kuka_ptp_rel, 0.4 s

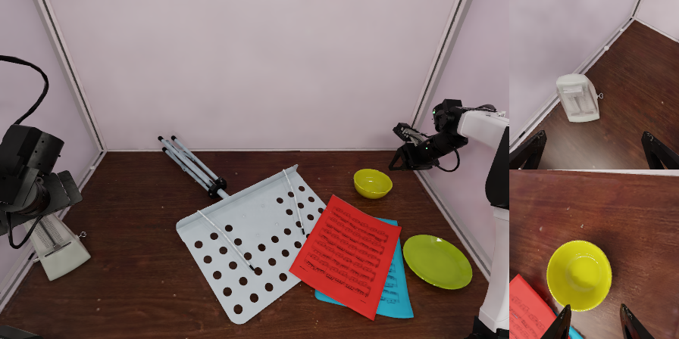R joints -10 127 109 -51 -26 -20, 516 -426 112, 40 36 -84, 30 -92 -25, 47. L joints -15 58 58 -58 -33 -43, 255 431 229, 56 42 -72, 61 -79 2, 95. Camera -163 0 661, 77 0 -63, 0 -100 0

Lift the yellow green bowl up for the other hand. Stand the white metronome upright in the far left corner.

R: PTP_REL {A1 -0.27, A2 4.75, A3 7.63, A4 -5.14, A5 0.50, A6 -1.96}
R: GRIP(45.7)
L: PTP_REL {A1 1.63, A2 0.05, A3 -0.82, A4 0.13, A5 -0.18, A6 -0.53}
